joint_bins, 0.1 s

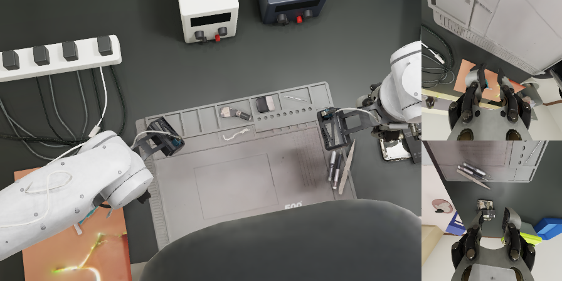R joints 5 -27 -26 -107 -36 -40 56, 342 -301 135, -1 0 -100, 100 6 -1, 44. L joints 31 -51 1 -100 34 9 -69, 306 157 56, 2 1 -100, -84 -54 -2, 22. Camera 190 26 1078, 17 -3 -99, -16 -99 0

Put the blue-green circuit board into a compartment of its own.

128 128 128 128 128 128 128 94 130 137 128 122 129 129 132 47
